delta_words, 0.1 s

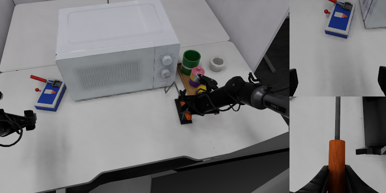R 147 674 438, -52 82 24, 85 53 3, 18. L -386 576 343, -9 75 65, 99 0 14, 99. Camera 796, 0 80 59, 100 0 0

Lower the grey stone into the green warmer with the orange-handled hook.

R left 1 up 7 away 8 tipaway 2 close 18 L right 0 tipaway 0 open 1
